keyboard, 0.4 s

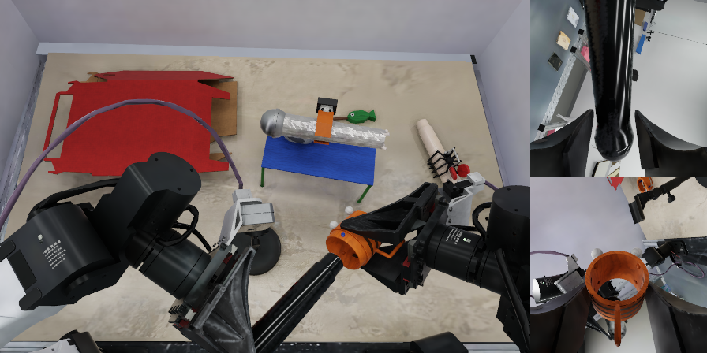R 137 523 147, -74 47 48, 24 85 -46, 60. L -9 476 6, 80 31 -51, 32 -94 -7, 45. Camera 862, 3 91 41, 100 -3 0

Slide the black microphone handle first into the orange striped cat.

R> x20 L> d8 w8 x27
